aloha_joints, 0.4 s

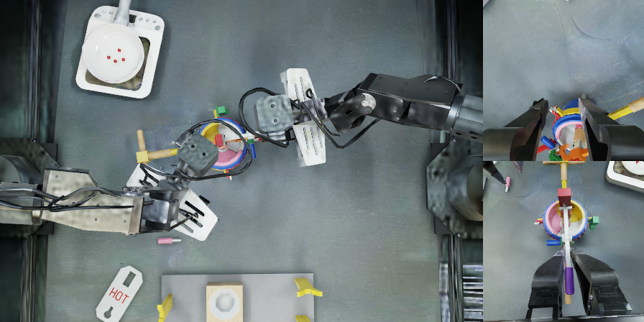R joints -24 -2 26 -143 -36 122, 97 -37 142, -12 63 -77, 98 18 0, 5. L joints -5 -2 21 6 56 -66, -21 91 131, 6 -25 -97, 56 81 -18, 31. Camera 0 7 849, 7 0 -100, 0 -100 0
[-0.086, -0.038, 0.374, 0.108, 0.970, -1.146, 0.51, -0.411, -0.027, 0.455, -2.489, -0.625, 2.129, 0.09]

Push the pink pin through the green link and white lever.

[-0.041, -0.423, 1.003, -0.588, 0.297, -0.600, 0.52, -0.411, -0.027, 0.455, -2.489, -0.625, 2.129, 0.00]
